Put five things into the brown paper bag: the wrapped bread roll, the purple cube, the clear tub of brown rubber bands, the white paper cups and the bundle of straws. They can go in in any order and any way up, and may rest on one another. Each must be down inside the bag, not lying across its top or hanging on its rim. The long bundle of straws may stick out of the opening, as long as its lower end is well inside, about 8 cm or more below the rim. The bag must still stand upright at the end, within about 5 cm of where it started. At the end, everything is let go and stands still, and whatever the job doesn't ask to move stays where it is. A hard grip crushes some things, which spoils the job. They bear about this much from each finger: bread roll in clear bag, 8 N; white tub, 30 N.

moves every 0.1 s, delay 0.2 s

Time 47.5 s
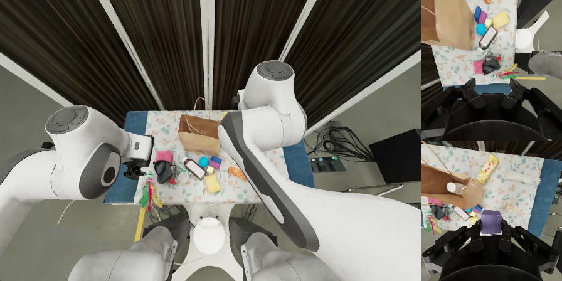C568 R523635314500600500600500506043e554552198 L434641285501600501495501400085e430560165

R441500526499510499490
R446504523500509499490
R451503521500509499490
R463501517500508499490
R469500514500506499490
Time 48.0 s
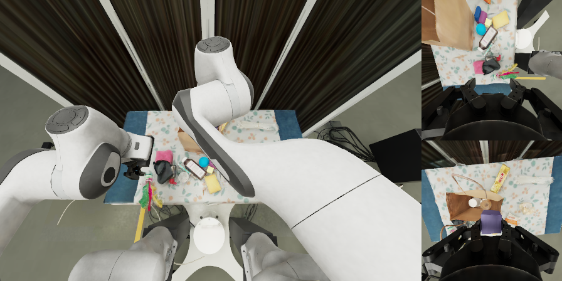C568 R493636326499600499599501488043e547556217 L434641285501600501495501400085e430560165

R482500509500504499490
R489499505
R498499502
R501498501
R503499500
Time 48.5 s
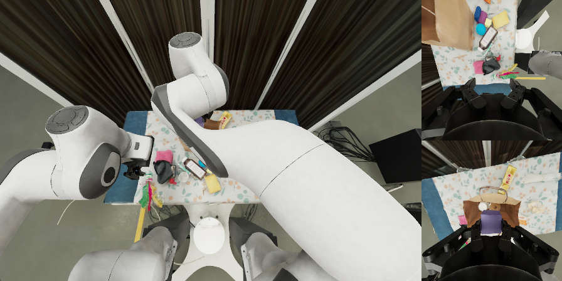C568 R483637331500600499599500483043e542559225 L434641285501600501495501400085e430560165

R502499500
R502499500
R501499500
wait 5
R501504500
R500510500
R500519500
R499525501
